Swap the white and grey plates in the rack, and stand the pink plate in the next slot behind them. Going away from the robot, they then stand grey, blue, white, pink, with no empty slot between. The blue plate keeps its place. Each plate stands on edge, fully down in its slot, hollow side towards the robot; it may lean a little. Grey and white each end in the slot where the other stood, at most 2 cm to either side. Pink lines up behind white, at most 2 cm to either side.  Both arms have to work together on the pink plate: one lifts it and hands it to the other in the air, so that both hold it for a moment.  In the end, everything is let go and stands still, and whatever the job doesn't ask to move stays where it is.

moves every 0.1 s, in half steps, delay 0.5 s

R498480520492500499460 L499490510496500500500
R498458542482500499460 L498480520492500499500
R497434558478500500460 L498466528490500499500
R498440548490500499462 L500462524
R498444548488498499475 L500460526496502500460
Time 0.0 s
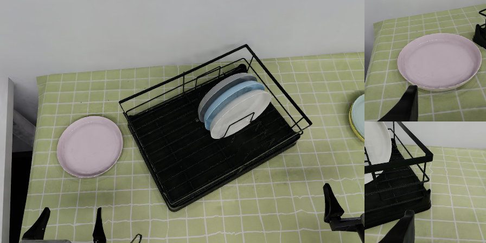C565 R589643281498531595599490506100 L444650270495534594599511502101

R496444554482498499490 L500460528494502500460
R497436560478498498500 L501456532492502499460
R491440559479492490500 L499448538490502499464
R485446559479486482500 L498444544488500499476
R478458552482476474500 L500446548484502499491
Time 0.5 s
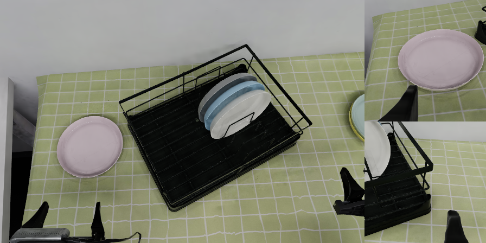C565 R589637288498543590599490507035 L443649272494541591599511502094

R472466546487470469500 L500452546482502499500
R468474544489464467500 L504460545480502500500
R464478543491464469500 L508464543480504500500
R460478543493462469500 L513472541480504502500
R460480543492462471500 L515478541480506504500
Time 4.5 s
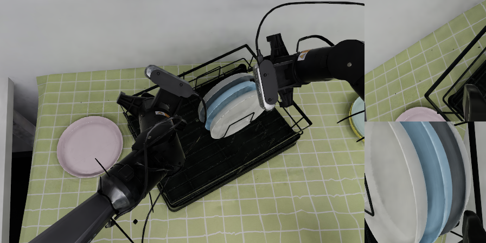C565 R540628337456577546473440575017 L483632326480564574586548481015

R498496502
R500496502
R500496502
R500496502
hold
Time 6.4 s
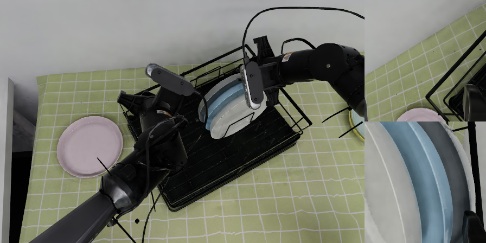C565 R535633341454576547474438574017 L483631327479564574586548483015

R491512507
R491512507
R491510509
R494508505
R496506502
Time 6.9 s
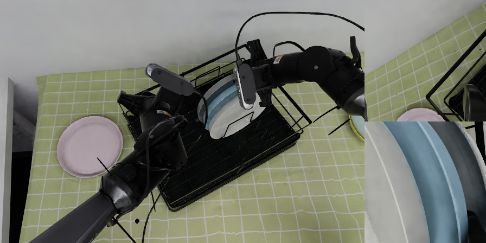C565 R533638344454576546474439575017 L483631327479564574586548483015

hold
hold
hold
R500502500498500500483
R500502500498500500483
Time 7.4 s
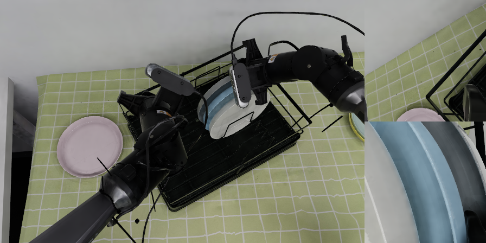C565 R531640345454576546473439574017 L483631327479564574586548483015

R500500502500500500491
R500500502500500500491
R502500502500500500491
R502486500
R502470498
R500444498
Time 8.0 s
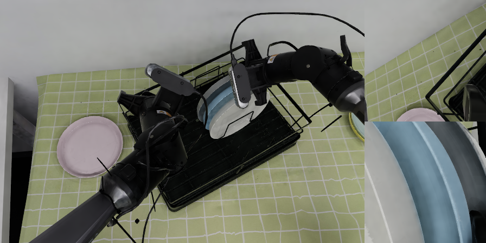C565 R531640345454576545473439575009 L483631327479564574586548483015

R500418498
R500392498
R500380498504502504491
R500400494
R502396496506502504491
R502386496506502504491
R500386496510502505491
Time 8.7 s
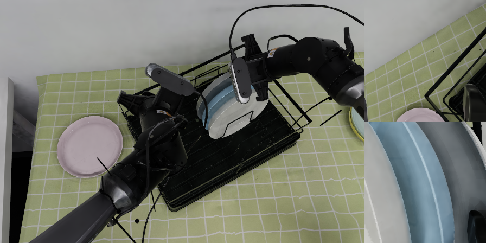C565 R531634346455578543471442576009 L483631327479564574586548483015

R520382498515506507491
R540386503517510507492
R565422517512514505492 L531498493502508500500
R584454525508518503492 L559498487502516500500
R588472527506520500492 L580498483500520500500
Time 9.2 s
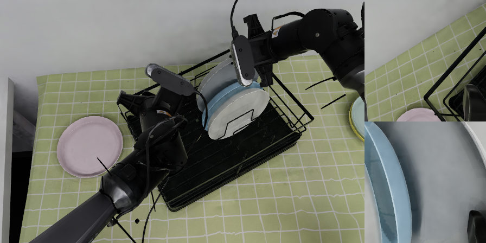C565 R530624347456580541471445578009 L483631327479564574586548483015

R588476525506520500492 L584496479500522498500
R588476523504520500492 L584496477500522500500
R591478522504520500492 L585498473500522500500
R593478520504520500492 L585500469498522500500
R593476516506520500492 L583500465498522500500
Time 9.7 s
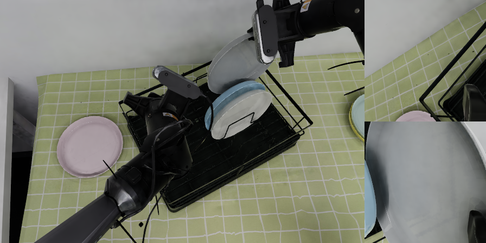C565 R539610351457576549479439576009 L488630326483563576585549479015

R591476514506520500492 L581500463498522500500
R589476511506520500492 L577502462498522500500
R582476507506518500492 L567504465498518500500
R572478504506516500492 L559504469498516500500
R560478501506512500492 L548502474498514500500
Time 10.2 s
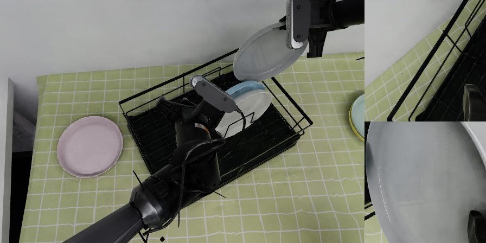C565 R556609357465576555490438578009 L505630321495563578581549466015

R542480498504508500492 L536502479498510500500
R524480496504504500492 L525510492498506500500
R511480493 L516516501
R505480492 L513518507
R503482492 L511516509500504498500
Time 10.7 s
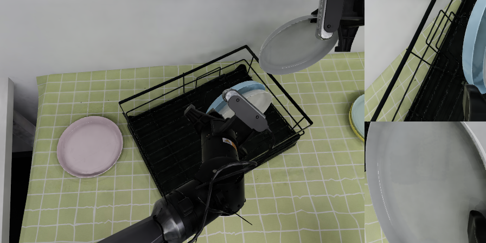C565 R572608361472575560501438578009 L519630315505563578575549456015

R503482492 L513512509
R502482494 L511512511
R502484494 L509516511
R502488494 L507514509
R500492496 L506508504
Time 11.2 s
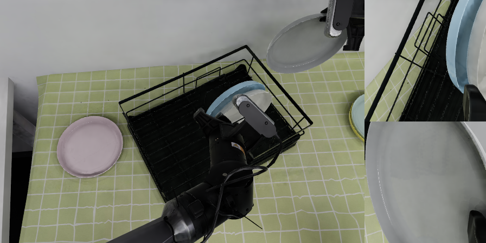C565 R576608361474575561503438578009 L523632314506564577573550453015

L504502502
hold
hold
hold
L513506517498500496500
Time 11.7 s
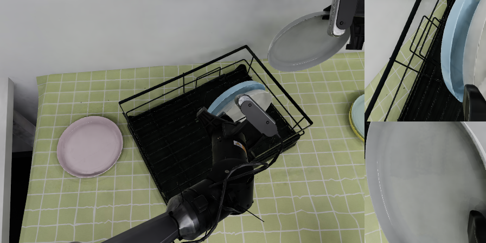C565 R577606360474574562503436577009 L524635316507563577573549452015

L521514532
L519522540
L513528537
L508522525
L504518522
L504514520
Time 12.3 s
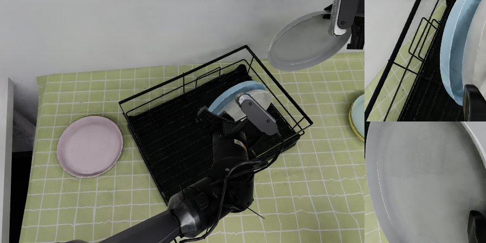C565 R577605360474574562503436577009 L525635318508563577573549453015

L502512520
L502510520
L500508518
L501506516
L501506516
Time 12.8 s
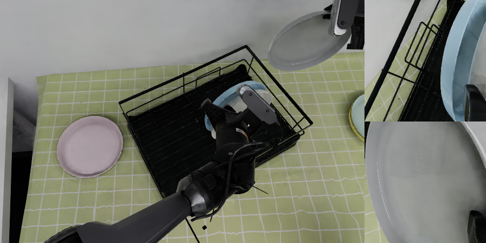C565 R577605360474574562503436577009 L527640324508564577574548453015

L501504514
L501504512
L501502506
L501500506
L500500504
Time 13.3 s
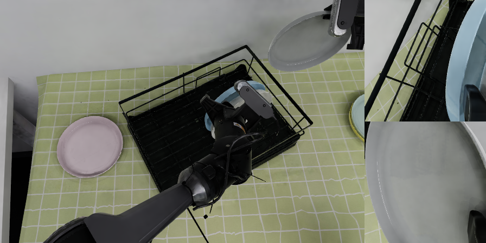C565 R577606360474574562503436577009 L527643328508564576574547453015

L500498504
L500498504
L498498504
L498500504
hold
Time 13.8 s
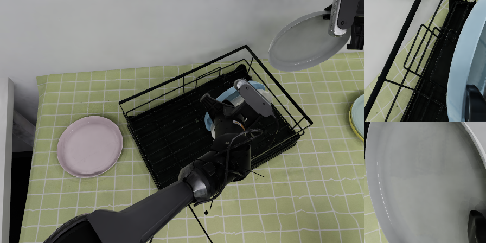C565 R577606360474574562503436577009 L527644329509564576574547452015

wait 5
L498500502500498500486
L498500502500498500486
L496498502500496500491
L494500500500496500492
L496500498500498500492
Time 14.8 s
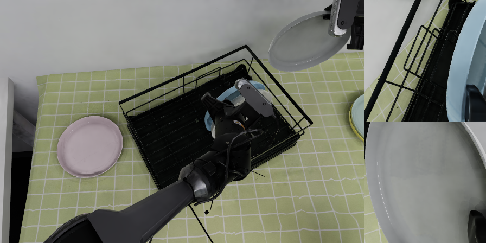C565 R577606360474574562503436577009 L528644329509564576573548452015

L498482496
L498466496
L498438496
L500412494
L500390494
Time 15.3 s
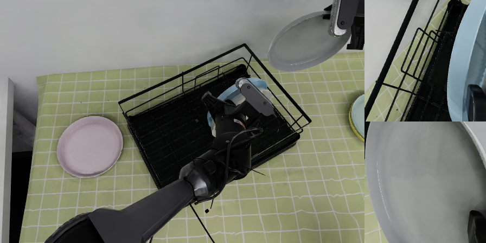C565 R577606360474574562503436577009 L528644330510564576573547451010

L502374494
L497370486504502494492
L488372479504502494492
L465382459504504494492
L447394443504506494492
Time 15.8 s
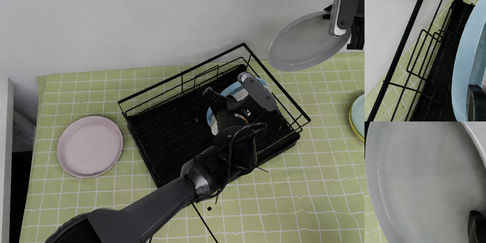C565 R577606360474574562503436577009 L528637330506566575573549452010

L443416435502506496492
L445434437502508498492
L449446440502508498492
L446450449502508498492
L441448459502508498492
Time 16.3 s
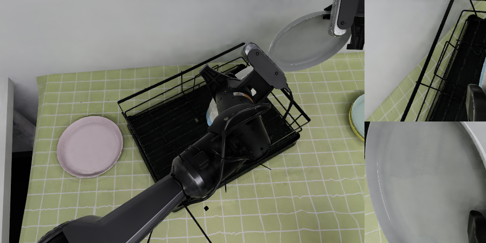C565 R577606360474574562503436577009 L523617328505564576574549453010

L456460472502508498492
L463472505500508498492
L467482535500508498492
L472486548500508496492
L497486562504510494492
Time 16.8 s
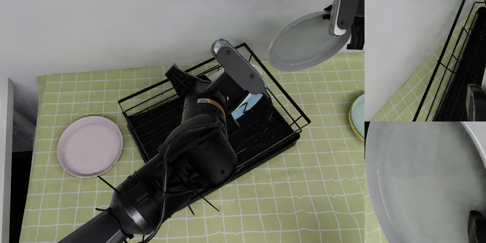C565 R577606360474574562503436577009 L508603318506563577573550454010

L518490572507510493492
L530492555506510495492
L555498541504510494492
L576502532504510494492
L590504534506508495492
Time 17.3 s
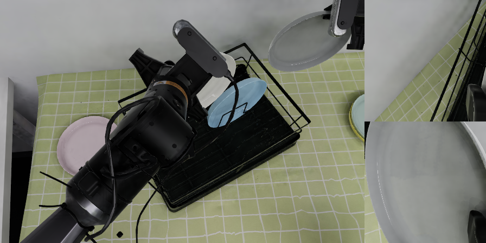C565 R577606360474574562503436577009 L497601323504565576573550453010

L594512528504508494492
L585512521504506494492
L573506516504506494492
L563500511504506494492
L546490504504506494492
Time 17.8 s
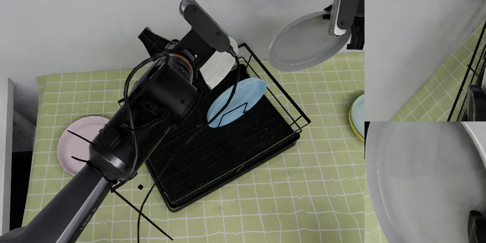C565 R577606360474574562503436577009 L501604335505565576573550453010

L540494497504506496492
L537496493506506497492
L537498493506506495492
L537500493506506495492
L537500495504506494492
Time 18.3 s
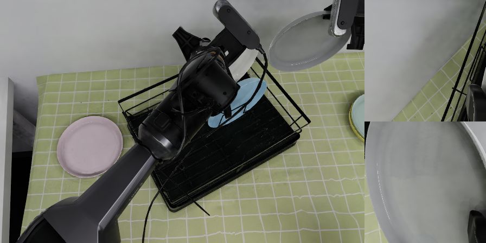C565 R577606360474574562503436577009 L513610341506565576573549452010

L537502495504508496492
L539502493504508496492
L537496493506508495492
L533490493506508495492
L531486493506508495492
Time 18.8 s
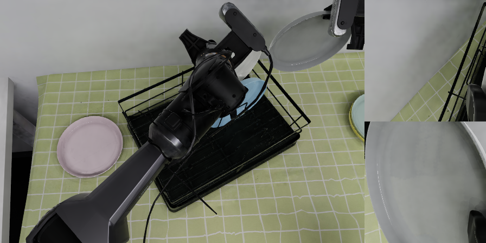C565 R577606360474574562503436577009 L516612342505565576573549453010

L527488492504508494492
L527486492504508494492
L527486490504508494492
L523486492504508494492
L515488493504504496492
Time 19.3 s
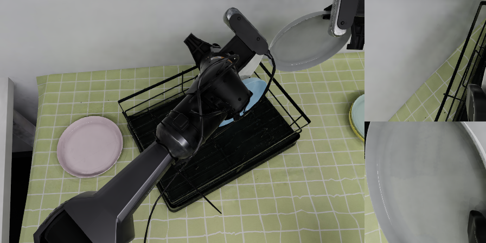C565 R577606360474574562503436577009 L518615342505565576573550453010

L506492497
L502492498
L500494498
L500494498
L500494500
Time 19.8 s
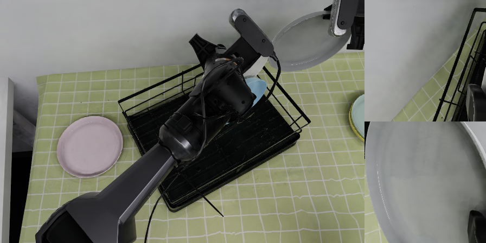C565 R577606360474574562503436577009 L520614342508564577572549451010

hold
hold
hold
L496504498504500502492
L490508495508502505492
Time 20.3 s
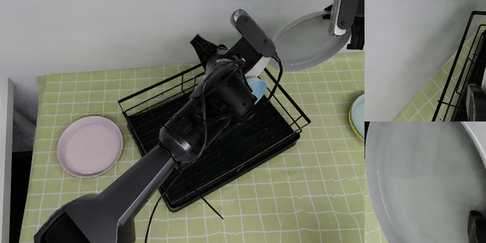C565 R577606360474574562503436577009 L521613341509563577572549452010

L492514495506502502492
L494520498
L496524500
L496528500
L496532502
L496536502
L496546500
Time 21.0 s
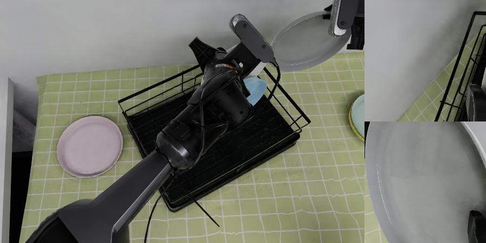C565 R577606360474574562503436577009 L520614341509561579571551452010

L496554500
L496564498
L498568498
L498556498
L498548498
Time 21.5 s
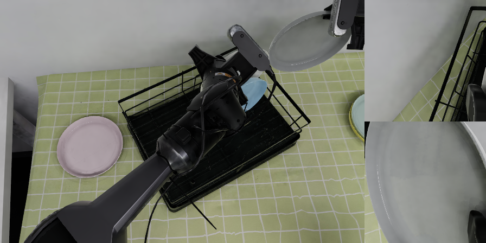C565 R577606360474574562503436577009 L520620340510560579571551452010

L498546500
L498546498
L498544498
L498542500
L498534500498498504492
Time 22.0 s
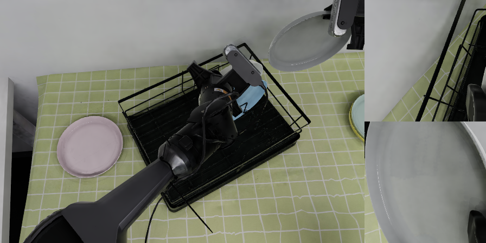C565 R577606360474574562503436577009 L520630340509560579572551453010

L498534498498498506492
L496534498496498506492
L496538500496498506492
L496538500496498504492
L494534498
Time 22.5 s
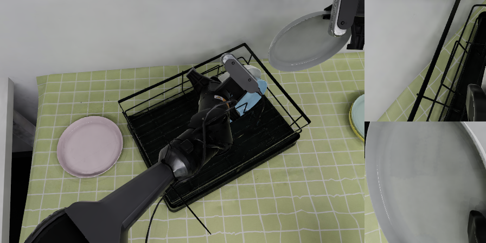C565 R577606360474574562503436577009 L520635340510559580572551453010

L494528498
L494522500
L496520500
L496520498
L496520498
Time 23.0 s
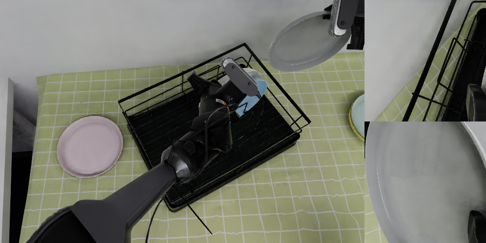C565 R577606360474574562503436577009 L520638340510559580572551454010

L496518500
L496514500
L496510498
L496504498
L496502498
hold
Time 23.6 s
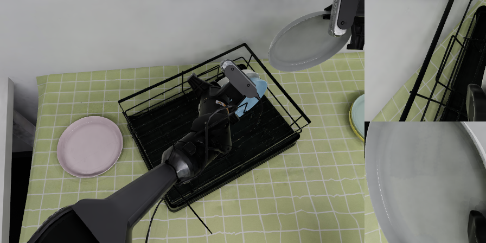C565 R577606360474574562503436577009 L520640340509560580572551453010

hold
hold
hold
hold
L500498500500500500514
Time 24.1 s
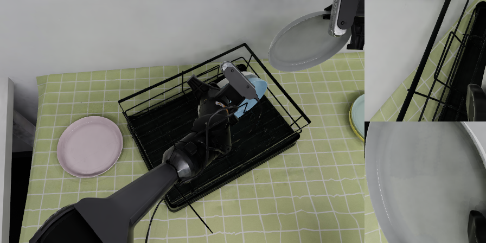C565 R577606360474574562503436577009 L520641340509560579572552453010

L500498502500500500506
hold
hold
hold
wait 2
L497490492
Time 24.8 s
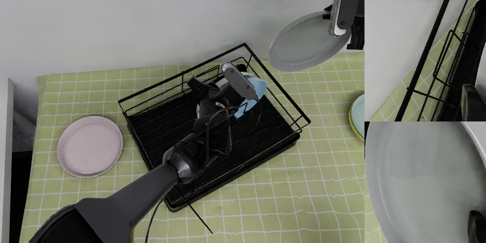C565 R577606360474574562503436577009 L520641339508561579572552453017

L494484481
L491474463
L492470449
L483462442
L473454444498496502500
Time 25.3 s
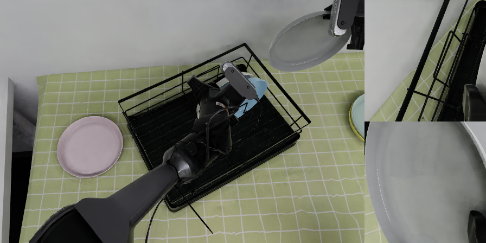C565 R577606360474574562503436577009 L520641339509560579571552453015

L450464476498488504500
L431480508498482504500
L425494528498480504500
L417498537498478502500
L415496537498478502500
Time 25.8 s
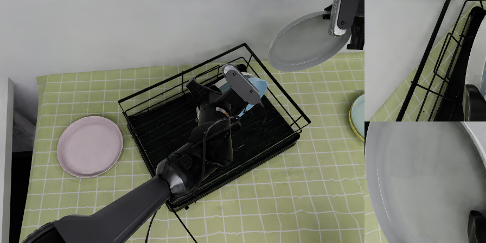C565 R577606360474574562503436577009 L519631331510559580572551453015

L411494537498478500500
L438496525498484500500
L436500521496484500500
L428506518494482500500
L418510519492480499500
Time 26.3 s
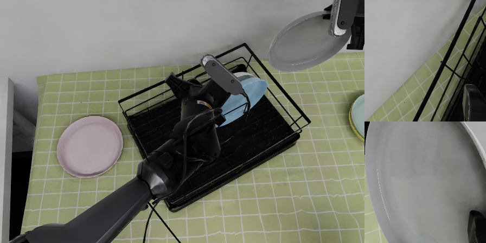C565 R577606360474574562503436577009 L505628335499560580577552462015

L408518514488476497500
L409526506484476497500
L410530500482476497500
L410536495480476494508
L411540489480476494508
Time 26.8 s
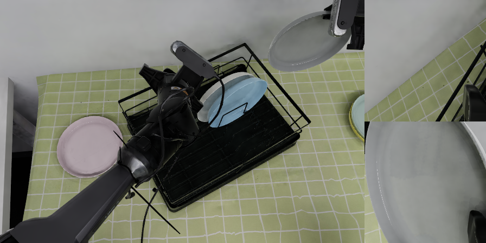C565 R577606360474574562503436577009 L492628339490562578581551469015

L409542484479476492500
L437534485484484497500
L439534481482484495500
L434536476481482492500
L424540474479478490500
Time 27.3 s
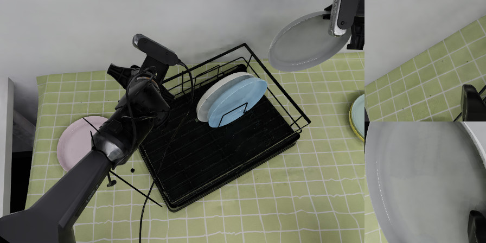C565 R577606360474574562503436577009 L475633341480570569587545479020

L416544467479476488500
L417544463477474488500
L427540464479478486500
L429540460479476484500
L430542454479476482500
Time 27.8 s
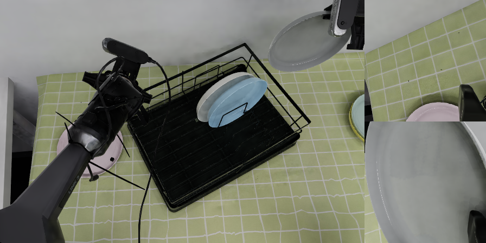C565 R577606360474574562503436577009 L461638339476578558591538486022

L441538457481478484500
L442540453481478482500
L440542449480476478500
L452536456484482481500
R494502471502490500492 L456534454484480481500
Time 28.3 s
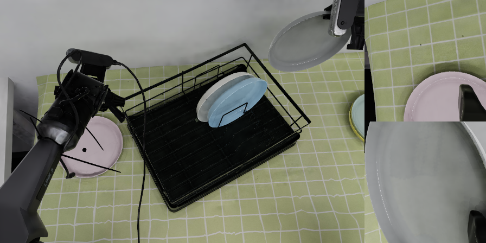C565 R577606360474574562503436577009 L445645332476587543596528498022

R489504441504478498492 L458534452484480479500
R486498433508474499492 L462534455484482481500
R478488432512472499492 L462536451484480477500
R469488433514472501492 L464536447484478475500
R471492443512476501492 L470534451486480477500
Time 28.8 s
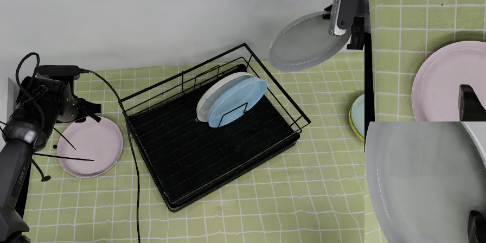C565 R576606360474574562503437577009 L433651324482594530598515512022

R454490456510480501492 L474532452488480477500
R437488467508482501492 L478532452488480475500
R432488474506484500492 L480528456490482475500
R426486476504484500492 L481526458490482473500
R424486478504486500492 L483524458492480473500
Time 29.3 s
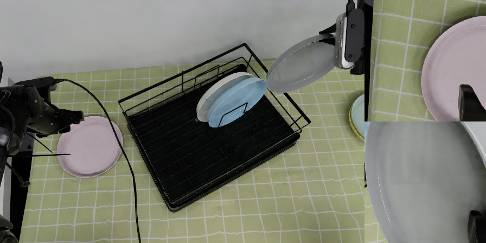C565 R571608344461573557488435575009 L425657315494598519596501527022

R425484480502488498492 L487524459492480473500
R425492480504492498492 L486526457495478469500
R425496480504492498492 L486524455497476466500
R449498488504496498492 L491520463496482472500
R461512491 L495520469498482474500
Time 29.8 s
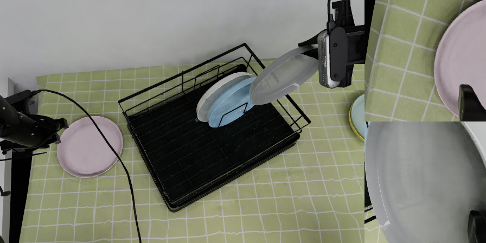C565 R559607338454572553480434572009 L420660309505599516592489538022

R468522493 L498522474498482476500
R472524496 L500524476500484476500
R484510499506502499492 L505532482498490482500
R496498502506502500492 L511538491497496488500
R502490502506502500492 L512540495497498492500
